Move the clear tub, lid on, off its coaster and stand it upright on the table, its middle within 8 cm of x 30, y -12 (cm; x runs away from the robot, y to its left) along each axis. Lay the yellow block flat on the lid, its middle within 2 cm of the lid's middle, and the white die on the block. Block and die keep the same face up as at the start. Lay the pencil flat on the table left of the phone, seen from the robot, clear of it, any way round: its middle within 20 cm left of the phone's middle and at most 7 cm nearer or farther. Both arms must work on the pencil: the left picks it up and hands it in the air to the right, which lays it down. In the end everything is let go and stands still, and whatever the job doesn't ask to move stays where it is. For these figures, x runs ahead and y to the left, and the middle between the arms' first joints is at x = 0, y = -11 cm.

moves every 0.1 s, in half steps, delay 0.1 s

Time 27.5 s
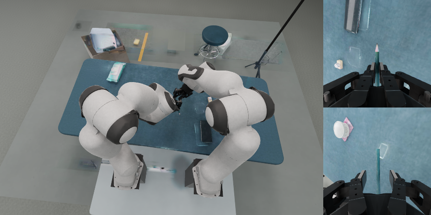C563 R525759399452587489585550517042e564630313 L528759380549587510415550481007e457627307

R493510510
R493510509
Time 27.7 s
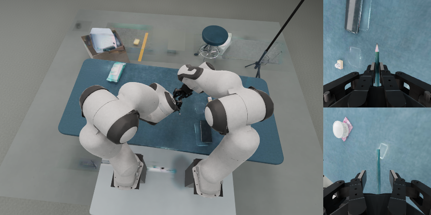C563 R525759399452587489585550517042e564631313 L528760380549587510415550481007e457627307

R494512507
R494512507
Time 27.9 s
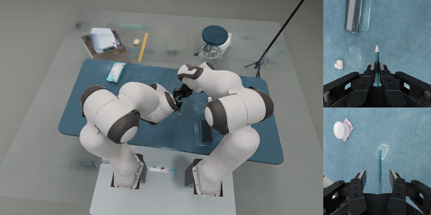C563 R525759399451587490585550518042e564631313 L528760380548587510415550481007e457627307

R495512505
R497510503
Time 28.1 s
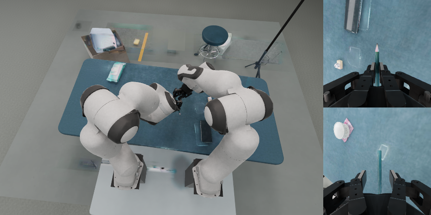C563 R525759400451587490585550518042e563631314 L528760380548587510415550481007e457627307

R497506503
hold
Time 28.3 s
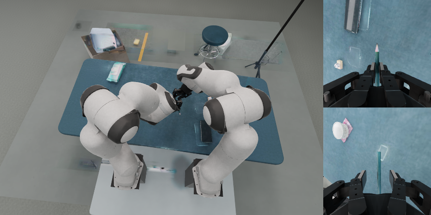C563 R524760400452587489585550518042e562631315 L528760380548587510415550481007e457627307

hold
R501496498
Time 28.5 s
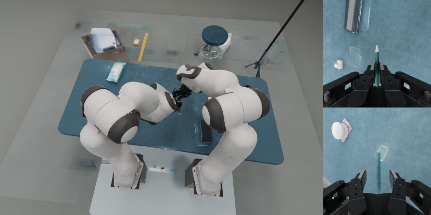C563 R524761400452587489585549518042e562631315 L528760380548587510415550481007e457627307

R501496498
R501496496
R501496496
R501496496
R501496496
R501496496
R501496496500500500460
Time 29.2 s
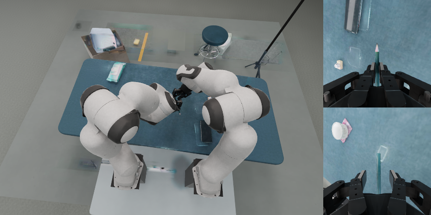C563 R524761400452587490585549518042e562632315 L528760380549587510415550481007e457627307

R501496496500500500460
R501496496500500500460
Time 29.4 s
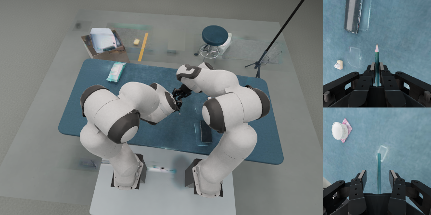C563 R524761400452587490585549518026e562632315 L528760380549587510415550481007e457627307

R501496496500500500474
R501496496500500500488
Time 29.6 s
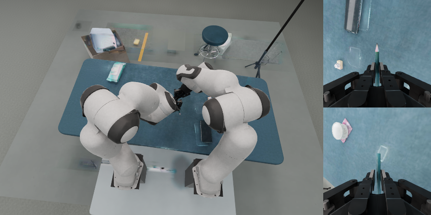C563 R524761401452587490585549519007e562631315 L528760380549587510415550481007e457627307

R499496496498500501493
R499496496498500501493
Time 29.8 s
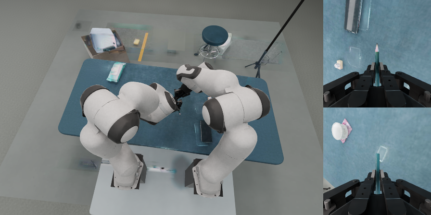C563 R524761401452587490585549519007e562631315 L528760380549587510415550481007e457627307

R499496496498500501493
R499496496
R499496496
R499496496
R499496496
R499496496 L500498500500500500534
R499496496 L500498500500500500534
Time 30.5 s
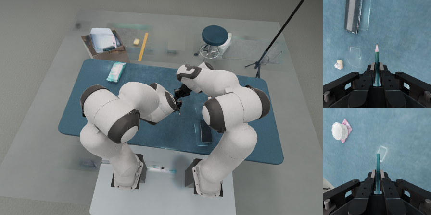C563 R524760401452587490585549519007e562631315 L528760380549587510415550481007e457627307

R499496496 L498498499500500500534
L498498499500500500523
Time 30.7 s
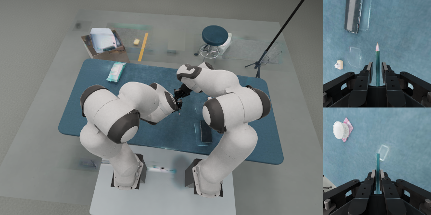C563 R523759399450586488584551518006e563631315 L528760380549587510415550481029e457627307

R507506504 L498498499500500500511
R510512503
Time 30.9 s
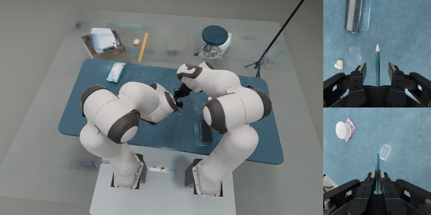C563 R523759400450586489584551518006e563631314 L528760380549587510415550481040e457627307

R508512502
R507510504
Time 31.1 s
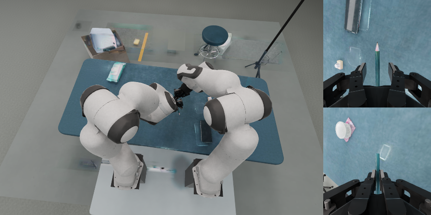C563 R524759399450586489584551518006e563631314 L528760380549587510415550481040e457627307

R505510505
R504508507
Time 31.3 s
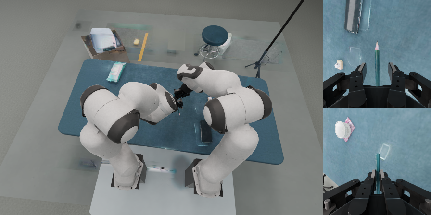C563 R524759399450586489584551517006e563631314 L528760380549587510415550481040e457627307

R503508505
R503508505
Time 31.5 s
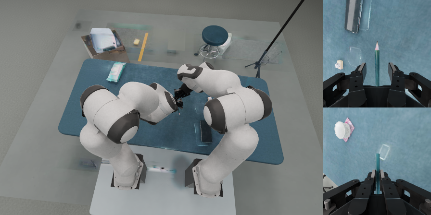C563 R524759400450586489584551518007e563631314 L528760380549587510415550482040e457627307

R501508502 L492490498
R499506502 L487480496
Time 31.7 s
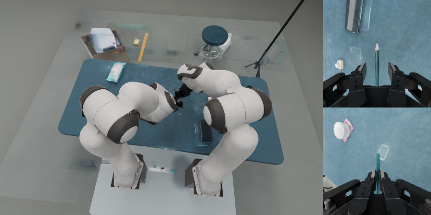C563 R524760400451586489585550518006e563631314 L528759380549587510415550482040e457627307

R511504505 L463458492
R525500507 L438440485
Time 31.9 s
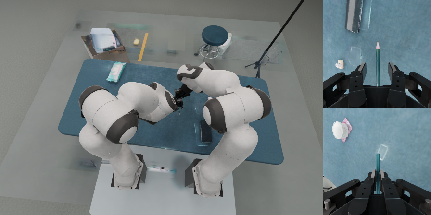C563 R525760400451587489585550518006e563631315 L527758380548587510415549482040e455627305

R559506496502504492494 L397456490499498504540
R592512484502508486494 L364480495498496508540
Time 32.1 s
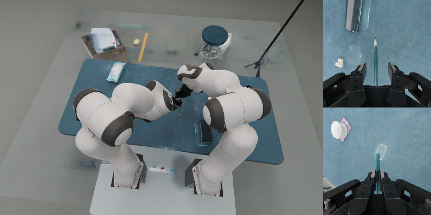C563 R527761400453587489586548518006e563631315 L522754381547588510414548482040e449626301

R601528435502518469494 L351516520495494517540
R594538387504528457494 L352546546491494526533
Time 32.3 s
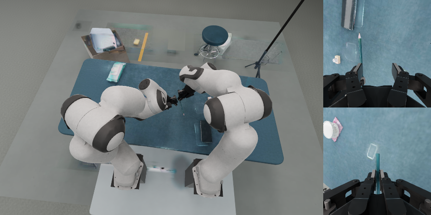C563 R537764399460591491590541516006e564631314 L511753381544589510413546481064e444626297

R574538348505534452494 L362562569489492532521
R554536324508536450494 L370574584488492536510
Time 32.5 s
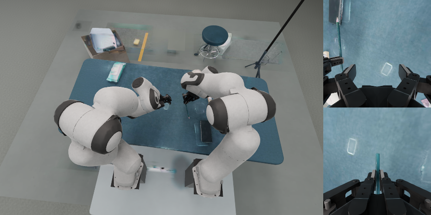C563 R546770392475597493596525509006e567629310 L500755385538592510411539479085e444626297

R536536336508532458494 L374582595487492538500
R532538357507528467494 L376590602485492539500
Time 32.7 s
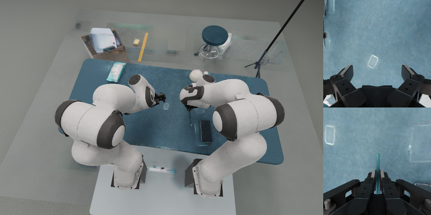C563 R549774379489599496599511501006e571628304 L490759390530595509408531476085e446626301

R528548400506522479494 L377592607485492539500
R526556437506518487494 L376594609485492539500
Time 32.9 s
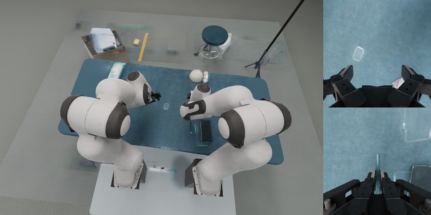C563 R551777370497600498600503496006e572627301 L480764396521598507406522474085e449627308

R519558470504512493494 L388586602486494536500
R512560487501508496494 L400578590487494532500
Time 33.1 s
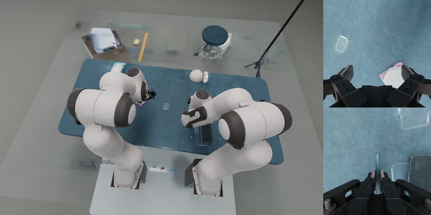C563 R552781366498600500600502494006e571627302 L471769403512599504405512471085e452628316

R509554496499506496494 L428562571489496524500
R506546500 L449548554493498519500
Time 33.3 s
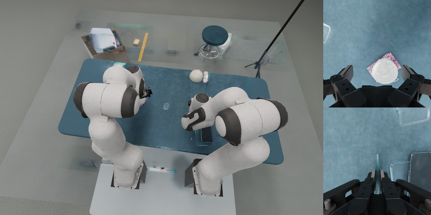C563 R553784365499600501600501492006e569628305 L464773408505600502405506470085e454631323

R503534503 L471534537494498513500
R500524506 L485522525498500508500
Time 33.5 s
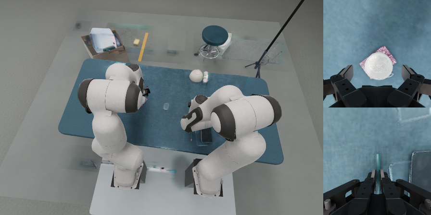C563 R553787364500600500600500492006e567629309 L462775410502600501405502469085e455632327

R499514510 L491516516
R499508512 L492514512
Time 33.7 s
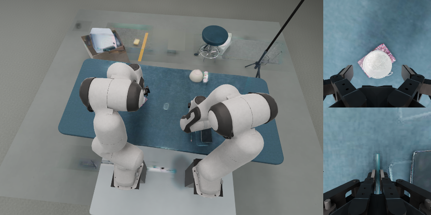C563 R553788364501600500600499492006e565629310 L462776411502600501405502469085e456632328

R499506510 L492512512
R499504510 L492512512
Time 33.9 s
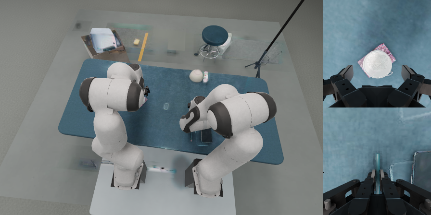C563 R553789364501600500600499492006e565630311 L462776411502600501405502469085e456633328

R502504509 L492512512
R502504509 L493512510
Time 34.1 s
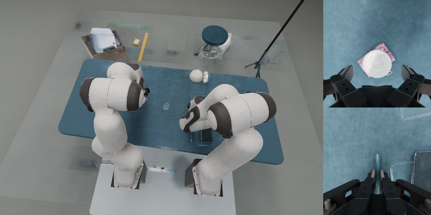C563 R553789365500600500600500492006e565630311 L461776412501600501405501470085e456633329

R502504509 L496510507
R500504506 L499506504
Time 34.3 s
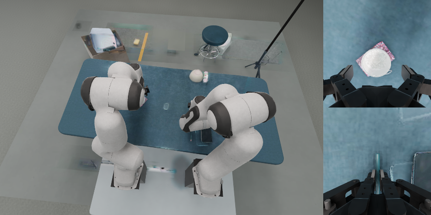C563 R553789365500600500600500491006e565630311 L460777412500600500405500470085e456633330

R499504504
hold
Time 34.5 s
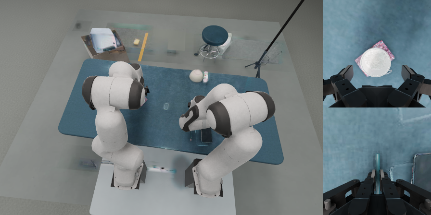C563 R553789366500600500600500491006e564630312 L460778413500600500405500470085e457634331

L502496499
L502496499
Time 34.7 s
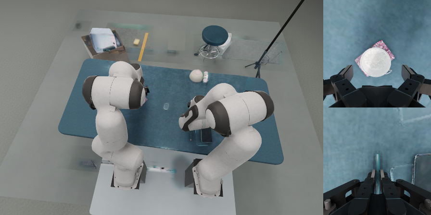C563 R553789366501600500600499491006e564630312 L460778413500600500405500470085e457634331

L503496497
L503496497
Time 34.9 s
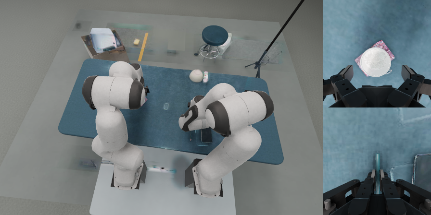C563 R553789366501600500600499491006e564630312 L461778413500600500405500470085e457634331

L503496497
L503496497
L503496497
L502496499
L501496498
L501496498
L499496498
L499496496
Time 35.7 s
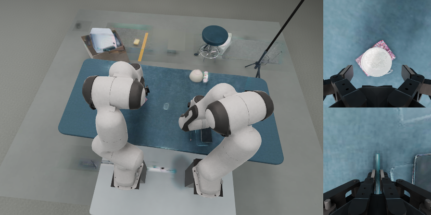C563 R553789366501600500600499491006e564630312 L461778413500600500405500470085e457634331

L499498496
L499500496
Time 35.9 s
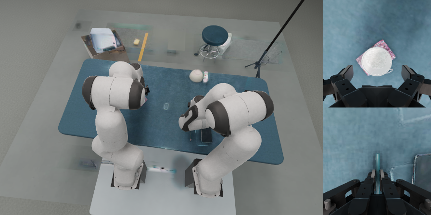C563 R553789366501600500600499491006e564630312 L461777413500600500405500470085e457634331

L499500496
hold
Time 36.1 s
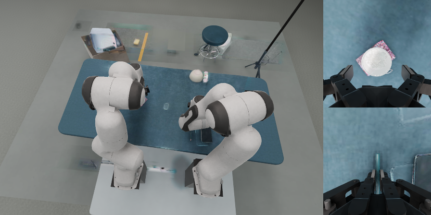C563 R553789366501600500600499491006e564630312 L461777412500600500405500470085e457634330

hold
hold
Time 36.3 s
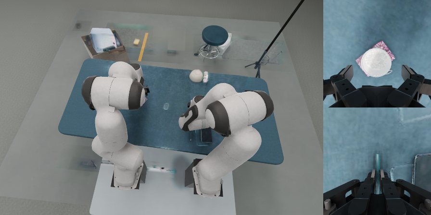C563 R553789366501600500600499491006e564630312 L461777412500600500405500469085e457633330

hold
hold
R501498498500500500524 L499508502500498500500
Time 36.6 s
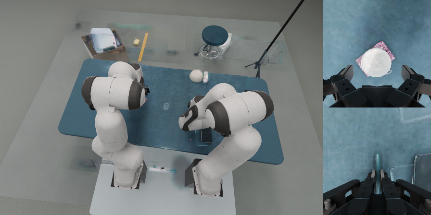C563 R553789366501600500600499491006e564630312 L461777412500600500405500469085e457633330

R501498498500500500524 L499514502500496500500
R501486498500500500524 L501532502500492500500
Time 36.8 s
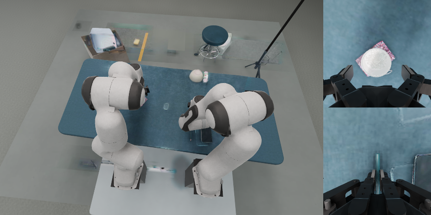C563 R553789366500600500600500491017e564630312 L461777412500600500405500469085e457633330

R501474498500500500513 L501548502498488499500
R504440499 L503562505498484499500
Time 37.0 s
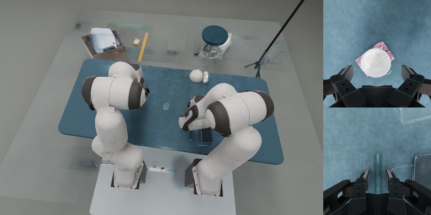C563 R553789367500600501600500492030e565630311 L460778412500600501406500467085e457634331

R506410500 L506572508498484499500
R534412534498496501520 L508568508498486499500
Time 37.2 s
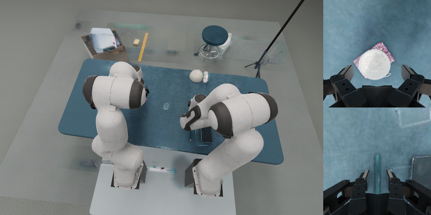C563 R553785367501600500600499492030e568628307 L460781412500600501407500464085e458635333

R563424572499492502520 L507558510498490499500
R594456608500488500520 L507544512498494499500
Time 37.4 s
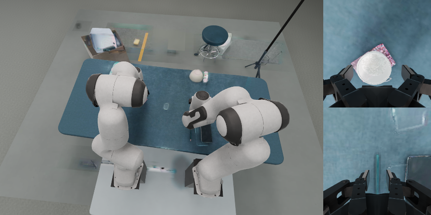C563 R555777370498600501600502494042e573627301 L460785411499600501408499462085e459636335

R616486626497486495508 L506534514
R622510636495486495500 L508524517
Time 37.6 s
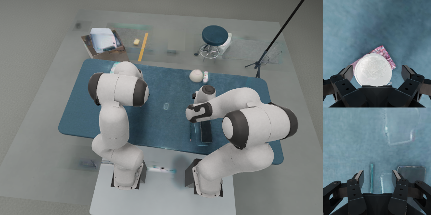C563 R562773379496600503600504497050e575627300 L460787411499600501408499462085e460637336

R619526639492484492500 L508520517
R618536643491484489500 L508520517
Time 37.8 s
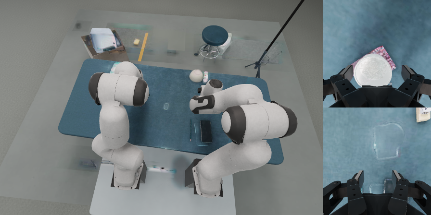C563 R571771389495600504600505501050e574628305 L460787411499600501408499462085e460637337

R615540645491482489500 L508520517
R606538634490484491500 L508520517499496498460
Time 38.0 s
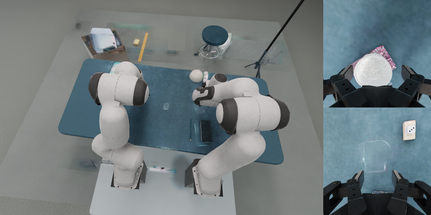C563 R579772399497600504600503505050e572630313 L460787411499600501408499461085e460637337

R595536620490486493500 L504518514499498498460
R568532590491490493500 L501516511499500498460
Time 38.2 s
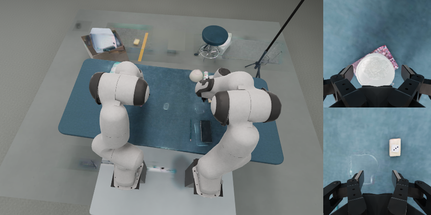C563 R587773408498600503600501509050e570633321 L461788412500600500409500460070e460638338

R548528567493494496500 L498510506498500499460
R524524540492496498500 L498494501498502499460
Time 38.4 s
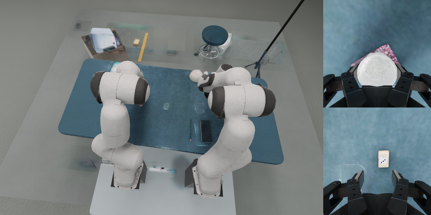C563 R592774414500600503599500511050e570636326 L461789413500600500409500459060e461639339

R509520519492498500500 L498482499498502499460
R504516509494498500500 L502454492498502499460
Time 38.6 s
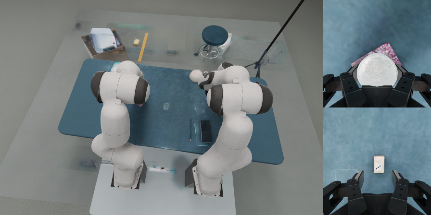C563 R592775415500600502599500512050e569637328 L461789413500600500409500459060e461639340

R503514505 L508426488
R505514504 L544420461
